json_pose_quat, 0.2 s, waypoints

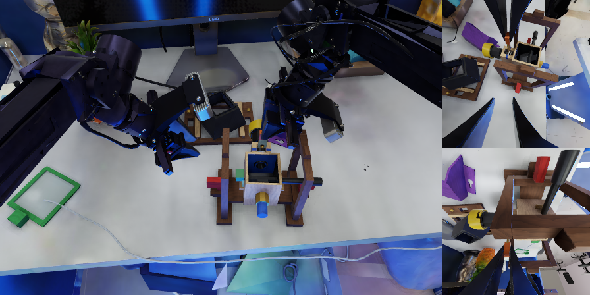R 426 -182 143, 9 36 -93, -96 28 2, 9. L 434 -54 139, 0 -67 -75, -100 0 0, 30. Camera 71 -12 607, 59 -15 -80, -25 -97 0
{"right": {"position": [0.426, -0.182, 0.143], "rotation": [0.145, -0.589, 0.786, 0.121], "gripper": 0.009}, "left": {"position": [0.434, -0.054, 0.139], "rotation": [0.253, 0.661, -0.660, 0.250], "gripper": 0.030}}

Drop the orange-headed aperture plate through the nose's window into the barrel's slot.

{"right": {"position": [0.426, -0.181, 0.141], "rotation": [0.140, -0.587, 0.788, 0.119], "gripper": 0.000}, "left": {"rotation": [0.254, 0.661, -0.660, 0.250]}}
